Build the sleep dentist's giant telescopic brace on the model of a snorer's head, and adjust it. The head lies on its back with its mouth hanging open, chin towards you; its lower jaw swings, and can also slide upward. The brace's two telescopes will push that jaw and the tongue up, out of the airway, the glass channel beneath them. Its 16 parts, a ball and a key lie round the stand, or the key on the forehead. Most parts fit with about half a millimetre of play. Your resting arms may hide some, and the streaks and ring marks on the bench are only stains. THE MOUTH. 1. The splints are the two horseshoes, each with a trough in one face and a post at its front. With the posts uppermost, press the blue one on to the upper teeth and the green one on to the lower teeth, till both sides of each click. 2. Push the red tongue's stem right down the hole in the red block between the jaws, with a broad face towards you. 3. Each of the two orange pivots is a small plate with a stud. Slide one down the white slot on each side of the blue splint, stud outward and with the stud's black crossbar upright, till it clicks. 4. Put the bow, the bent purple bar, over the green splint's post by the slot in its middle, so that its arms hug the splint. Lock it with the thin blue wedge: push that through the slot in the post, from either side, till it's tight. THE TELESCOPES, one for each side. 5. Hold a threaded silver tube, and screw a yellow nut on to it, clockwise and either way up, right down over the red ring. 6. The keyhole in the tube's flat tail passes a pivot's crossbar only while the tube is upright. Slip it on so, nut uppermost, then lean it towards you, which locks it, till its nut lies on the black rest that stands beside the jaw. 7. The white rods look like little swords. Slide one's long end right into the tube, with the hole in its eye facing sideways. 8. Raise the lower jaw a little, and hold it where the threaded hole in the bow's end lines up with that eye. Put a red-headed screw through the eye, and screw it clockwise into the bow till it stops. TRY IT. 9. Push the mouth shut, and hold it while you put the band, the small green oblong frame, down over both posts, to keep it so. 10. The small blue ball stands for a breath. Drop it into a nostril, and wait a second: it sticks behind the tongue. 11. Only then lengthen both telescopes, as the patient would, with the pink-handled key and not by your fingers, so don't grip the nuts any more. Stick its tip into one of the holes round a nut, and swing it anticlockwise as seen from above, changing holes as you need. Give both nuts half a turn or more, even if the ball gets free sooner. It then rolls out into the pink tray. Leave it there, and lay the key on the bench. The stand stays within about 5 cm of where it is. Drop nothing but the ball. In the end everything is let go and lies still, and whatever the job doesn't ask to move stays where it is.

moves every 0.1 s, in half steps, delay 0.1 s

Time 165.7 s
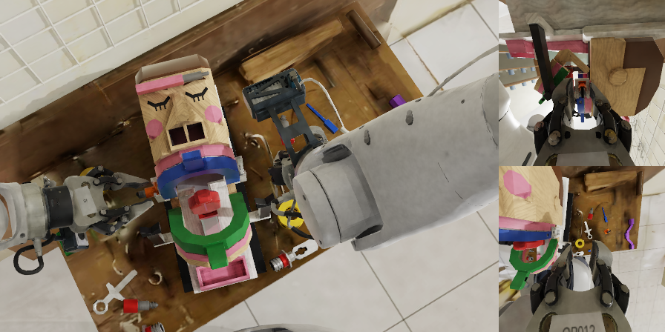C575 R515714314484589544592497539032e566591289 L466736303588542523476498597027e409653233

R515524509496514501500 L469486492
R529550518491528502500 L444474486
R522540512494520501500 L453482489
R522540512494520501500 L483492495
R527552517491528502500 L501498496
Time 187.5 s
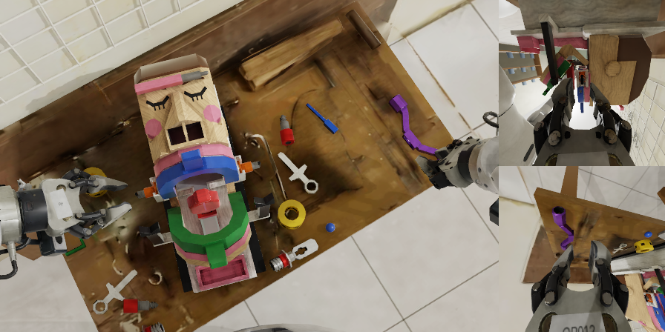C575 R574762322474593526429499430027e624644266 L458733301588541523476499597027e405649233

R524510502498510491500
R518508501497508493500e502514490
R520508502497508493500e502518488
R522508504497510493500
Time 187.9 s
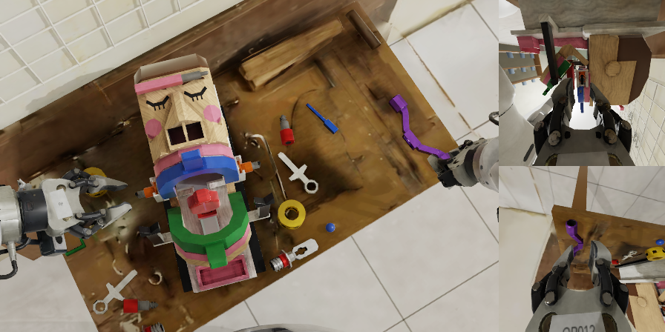C575 R581765323483595526423503436027e624646265 L458733301588541523476499597027e405649233

R520508504499508494500
R514506503499506496500
R512506500499506496500
R514504503499506496500
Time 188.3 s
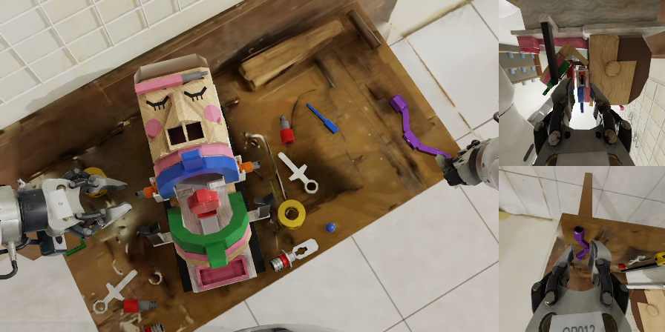C575 R584766323487596526421506439027e624647264 L458733301588541523476499597027e405649233

R512504502499506496500e502514490
R510504502e502514488
hold
hold
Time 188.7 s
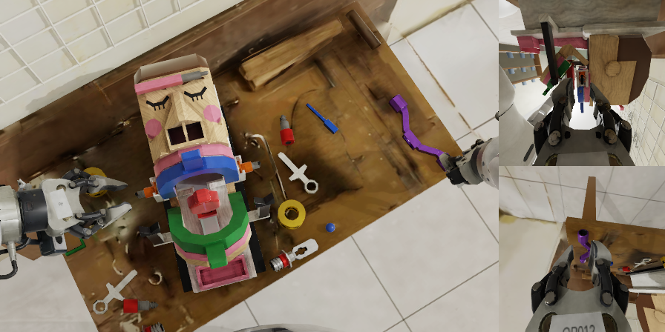C575 R586767323490596526419507442027e624649263 L458733301588541523476499597027e405649233

hold
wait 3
R495516503498500500509
R491530506498500500509
R487534506498500502506
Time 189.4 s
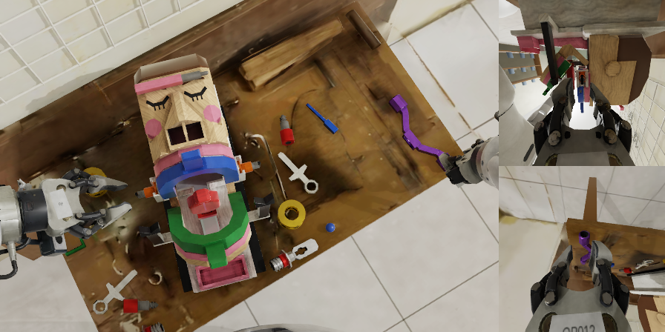C575 R586769324491596525419508442033e623650264 L458733301588541523476499597027e405649233

R493524503
R498520502e491524492
R496518501e492524490
R494518501
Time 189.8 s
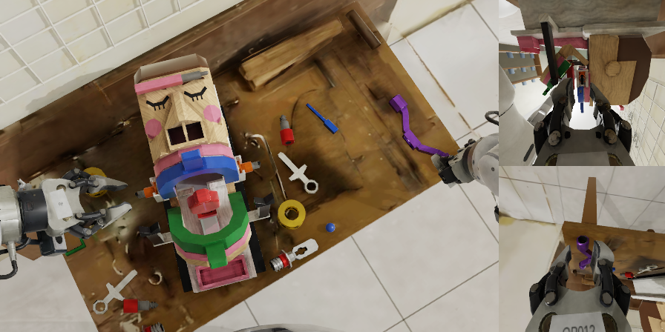C575 R585774325491596525419507442036e619654265 L458733301588541523476499597027e405649233

R496516501
R497514504
R497514504
R498512502
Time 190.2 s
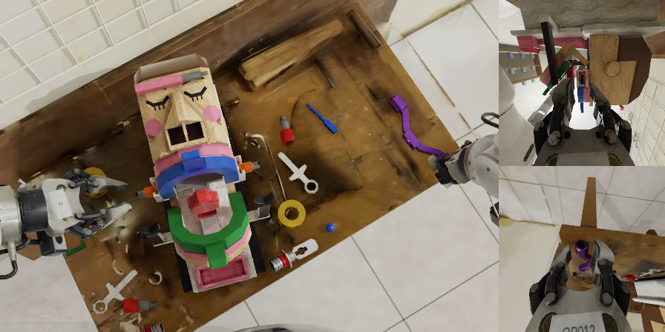C575 R584777326491596525419507442036e617657265 L458733301588541523476499597027e405649233

R496506499e498512491
Re502510490
R496500499
R496500499
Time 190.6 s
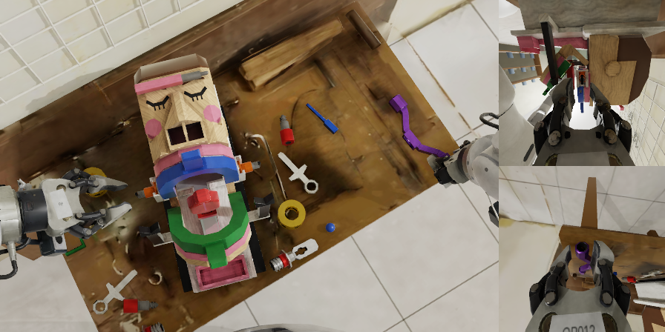C575 R584778326491596525419507442036e617659264 L458733301588541523476499597027e405649233

hold
hold
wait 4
R500500500500500500473
R500500500500500500473
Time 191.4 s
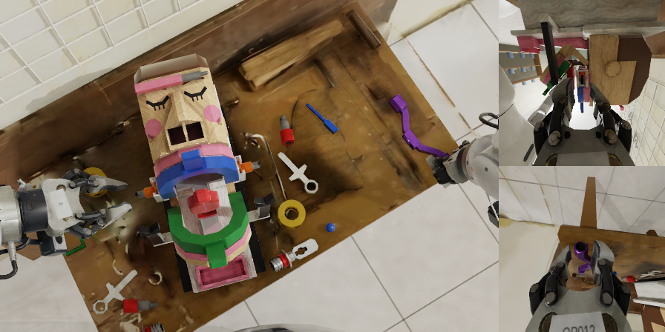C575 R584778326490596525419507442027e617659264 L458733301588541523476499597027e405649233

R500500500500500500483
R500500500500500500486
R500500500500500500486
R500500500500500500486
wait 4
R501468492 L510462481504508511510
R503434484 L517424464510516522510
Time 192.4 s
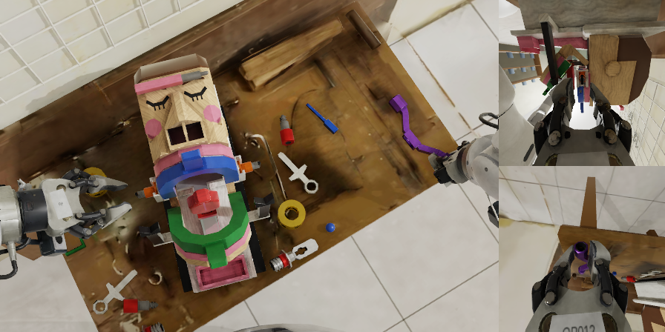C575 R584777325490597524419506442024e618658263 L458733300587543522477498597029e403647232

R489412480502494509490 L528396471516520525506
R468408474503486519490 L540400479516520525500
R454414465502480525490 L550408485516522525500
R448418462501478529490e540458461 L551414487516522525500
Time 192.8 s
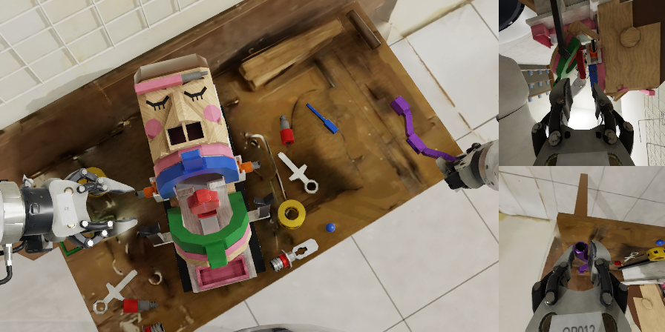C575 R581762320482596523423500437024e627648258 L463717295579559515491487599036e392633226

R446420460500476531490e534460461 L558422492515522527500e491464502
R448422460501476529490 L564426495515522527500
R449422458499476528490 L571430503516520525500
R447422458499476528490 L577434504515522527500
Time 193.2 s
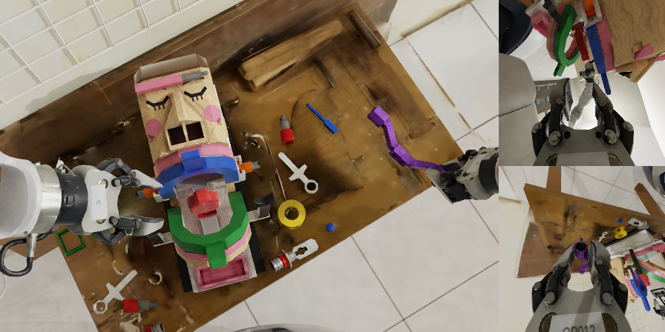C575 R570746311459589518436485424024e634639252 L474703294568573511508478597036e391625227

R448422460501476529490 L582438505515524527500
R446420462500476531490 L586440508515524527500
R455428467501480527490 L580450509514520525500
R460438472502484523490 L574458509512518523500
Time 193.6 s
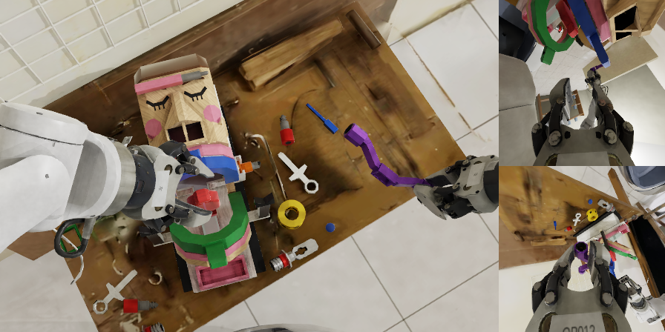C575 R560731303439579508455473415024e637633248 L489692295553584510527472592036e398619239

R466448473501484518490 L561468509509514518500e556452559
R466448475501484518490 L561470511509514518500e563448556
R466446477501484518490 L558474515510514522500
R468450476501486518490 L561474513511514518500
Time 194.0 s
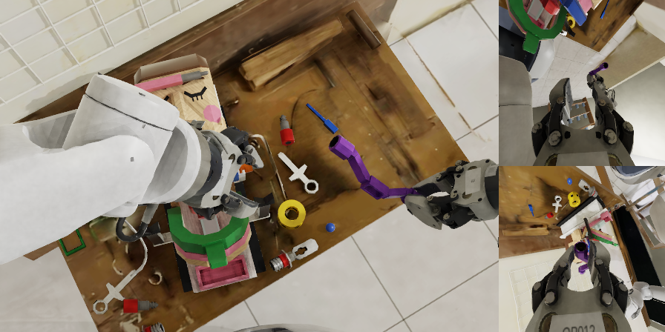C575 R552719296427568499471468410024e638629246 L504685297541591510542472586036e410610251

R478466486500492512490 L539484509506508511500
R484474489501494508490 L529488507504506509500
R482472489500492510490 L529488509504506511500e545464520
R482472489500492510490 L531486506504508509500e547460519
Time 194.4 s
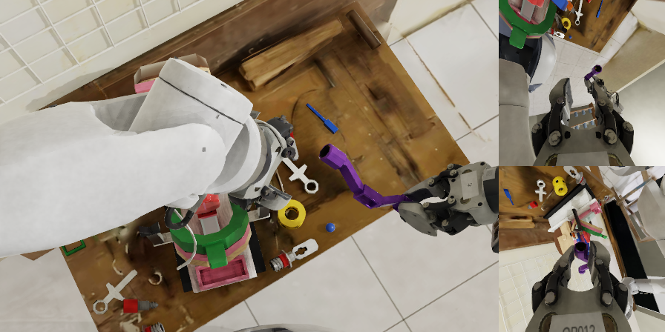C575 R549714293423563494478465409024e638628246 L511683298535593511548472583036e419606257

R487478494501494508490 L523490508506506509500
R487480494501496506490 L517494507505504507500
R491484494501496504490 L515494505
R491486494501496504490 L511494504501502504500
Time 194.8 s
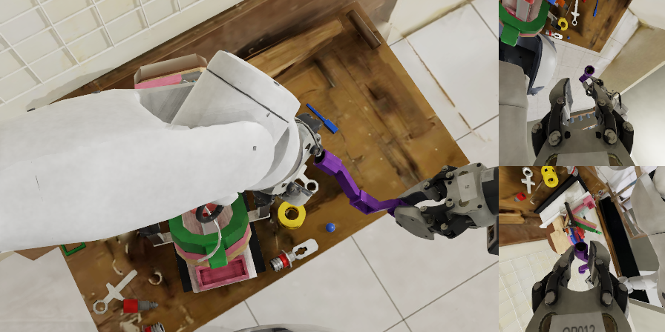C575 R547710291420559491484464408024e638628245 L516681299531594513552472580036e427600260

R492486497501498504490 L512494502e526474505
R491486496501498506490 L514494503501502504500e528470503
R492486497501496506490 L509496506503502507500
R494490497 L505498505
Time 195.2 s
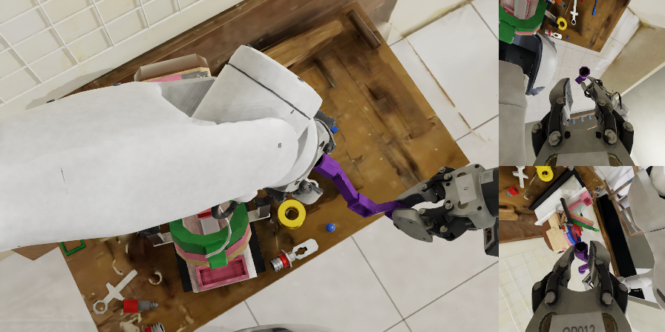C575 R545708290418557489487464407024e638628245 L518679300529595513554473579036e431597261

R498494502
R498496502
R498496502
R498496502
R498496502
R498496502
hold
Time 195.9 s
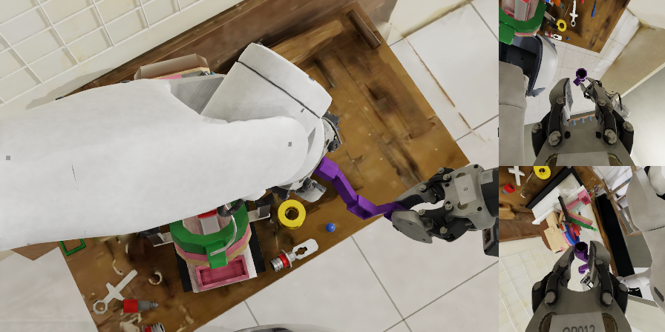C575 R545707290418556489488464407024e638628245 L519679300527595514555473579036e433596261

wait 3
L506514501
L512526500502500500500
L513532498
L508522499
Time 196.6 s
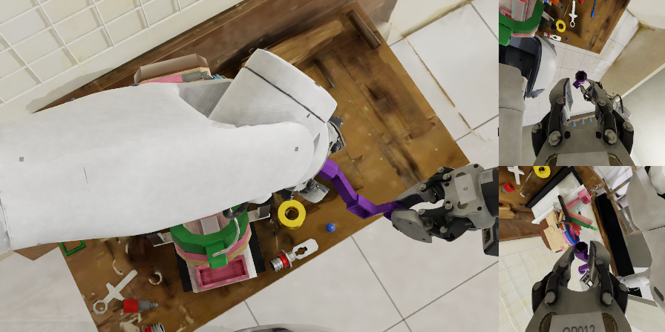C575 R545707290418556489488464407024e638628245 L520683300527595515555472579036e434598262

L506518501
L506516503e512494502
L506516501e512492502
L501514504
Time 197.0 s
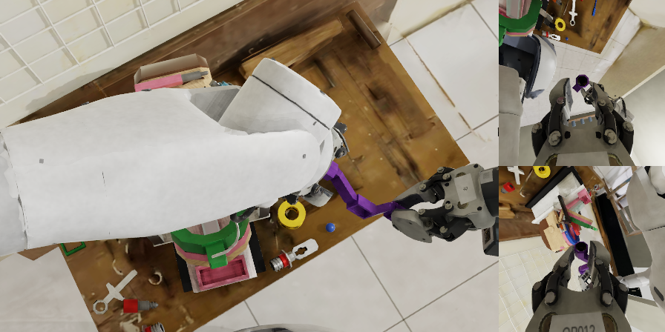C575 R545707290418556489488464407024e638628245 L521686300527595514555473579036e436599262

L504512503
L504514501
L504510501
L502506500
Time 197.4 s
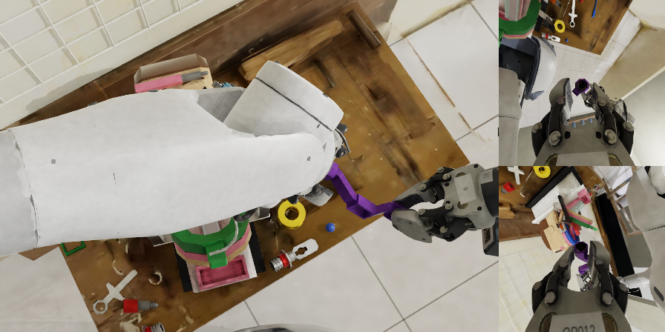C575 R545707290418556489488464407024e638628245 L522688301527595514555473579036e437599263

hold
hold
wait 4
L500500500502500500473
L500500500502500500473
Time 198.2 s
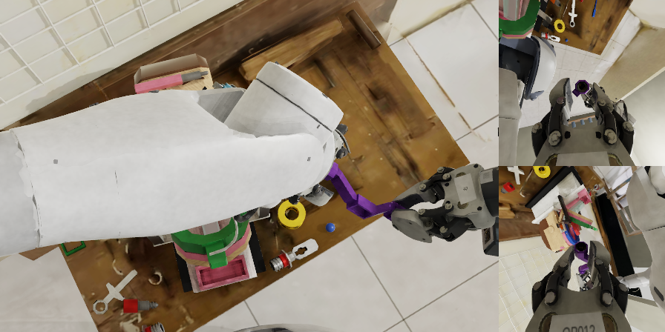C575 R545707290418556489488464407024e638628245 L522688301527595515555472579032e437600263

L500500498500502500483
L500500498500502500486
L500500498500500500486
L498500498500500500486
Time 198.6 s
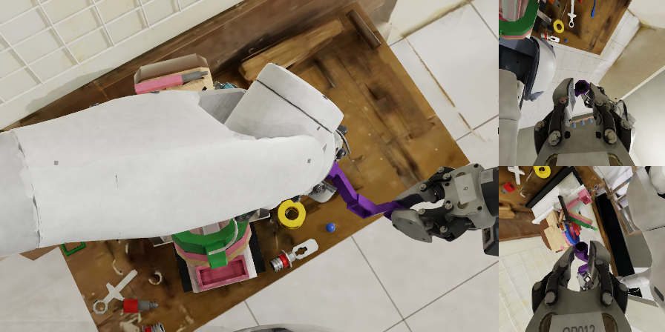C575 R545707290418556489488464407024e638628245 L522688301527595515555472578025e437600263

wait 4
R500500500500500500514
R500500500500500500514
R500500500500500500511
hold
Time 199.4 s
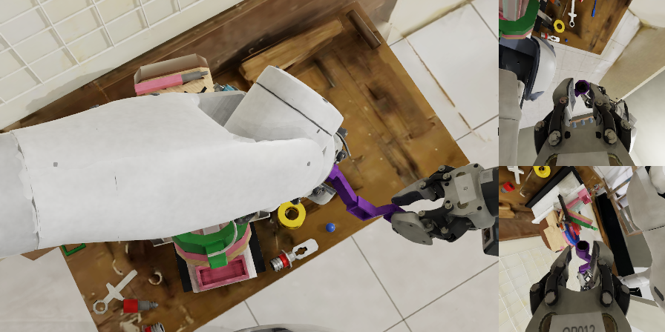C575 R545707290418556489488465407035e638628245 L522689301527595515555472578025e437600263

hold
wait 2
R526484505
R550468507
R543474510
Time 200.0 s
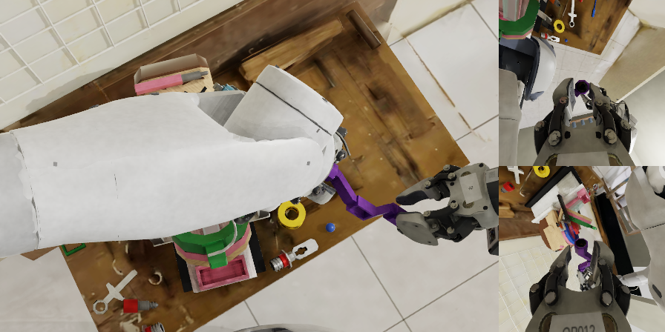C575 R547705290418556488489464407036e639627244 L522688301527595515555472578025e437600263

R502476498500502510500
R472470487498500522500
R451476477497498526500 L482512489495492493490e477498494
R438484474497498528500 L462522475490482486490e446510486
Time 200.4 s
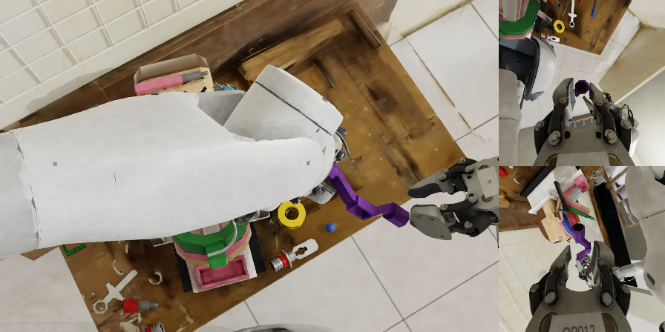C575 R545698290411545490492463407036e639625243 L522689300530594515553471580025e435600262

R447492478498500522500 L460524474490484490490
R449494480498500520500 L463524469488484488490
R439490479498500524500 L461524466489482484490
R449492478496500520500 L463524471490484488490
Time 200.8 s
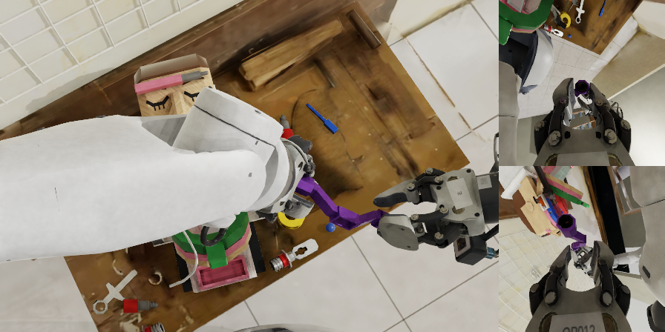C575 R535695287405531490498462407036e638629245 L514693296536593513541472587025e426602260

R478500488496500509500 L461526466488484486490
R497504495 L456528463487480481490
R502504498 L462524473492486490490
R502504498 L467524470490486488490e451534467
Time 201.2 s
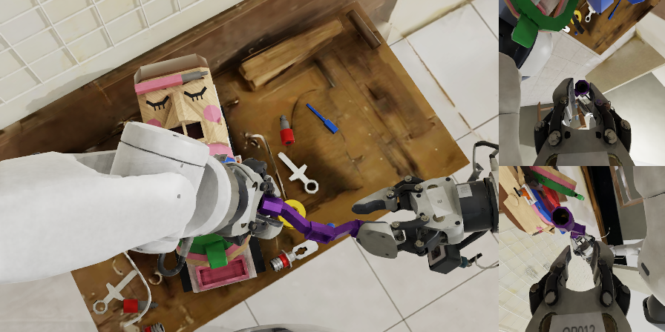C575 R530694285404524489500461408036e637632247 L506698290544589511527476593025e413607254

R502504498 L459526466489480482490e436542452
R502504498 L466522473490484488490
R500504498 L467522470490486488490
R500504498 L459524466489480482490
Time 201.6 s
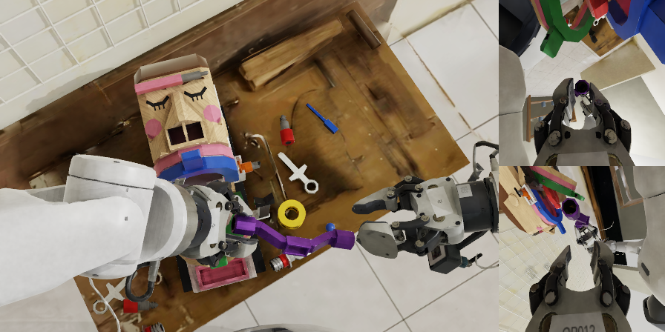C575 R530695285404524489500461408036e637632247 L499702285551586511514479597025e404613246

L464524473490484490490
L467524471490484488490
L459524468489480482490
L463526471490484490490
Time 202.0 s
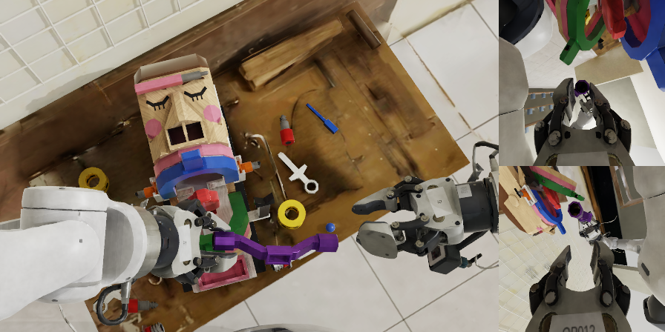C575 R530695285404524489500461408036e637632247 L490707280559580513497486599025e395617236

L465524471488486488490e471524450
L461522468489482484490e467526437
L464522475490484488490
L475516479492486488490
